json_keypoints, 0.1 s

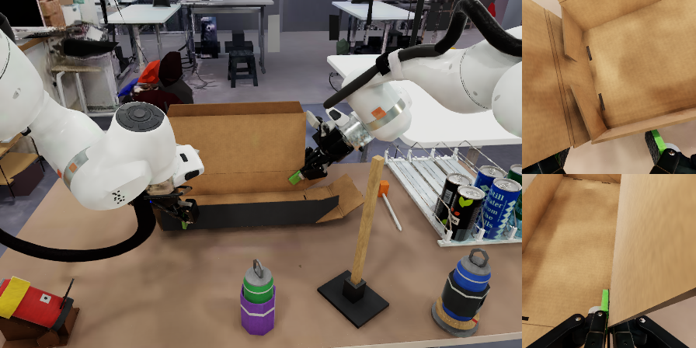R 683 -104 42, -8 78 -62, 100 8 -2, 5. L 528 213 43, 42 7 -90, -27 -94 -19, 84. Camera -149 53 564, 85 -7 -52, -8 -100 0
{"right": {"points": [692.5, -197.6, 116.5, 670.9, -105.0, 42.3, 696.1, -103.0, 41.7]}, "left": {"points": [477.3, 205.1, 151.8, 514.4, 163.9, 33.2, 542.1, 262.5, 53.6]}}

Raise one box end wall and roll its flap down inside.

{"right": {"points": [689.7, -197.7, 116.0, 671.4, -104.8, 41.6, 691.4, -103.3, 41.3]}, "left": {"points": [477.2, 200.4, 141.5, 514.5, 160.4, 22.6, 542.3, 258.7, 44.1]}}
